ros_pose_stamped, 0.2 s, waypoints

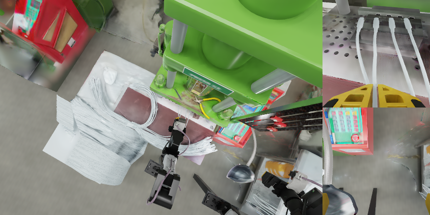R 275 -243 305, 46 1 -89, 0 -100 -2, 94. L 342 261 76, 89 20 -40, 22 -98 0, 3. Camera 201 313 1107, 15 8 -99, 47 -88 0
right_pose: {position: {x: 0.2748, y: -0.2428, z: 0.3048}, orientation: {x: -0.972, y: 0.001, z: -0.236, w: 0.007}}
right_gripper: {position: 0.0940}
left_pose: {position: {x: 0.3418, y: 0.2609, z: 0.0763}, orientation: {x: -0.832, y: -0.094, z: -0.544, w: 0.059}}
left_gripper: {position: 0.0031}

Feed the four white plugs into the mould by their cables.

right_pose: {position: {x: 0.2749, y: -0.2427, z: 0.3050}, orientation: {x: -0.972, y: 0.001, z: -0.237, w: 0.008}}
left_pose: {position: {x: 0.3445, y: 0.2603, z: 0.0794}, orientation: {x: -0.830, y: -0.089, z: -0.548, w: 0.056}}
left_gripper: {position: 0.0000}
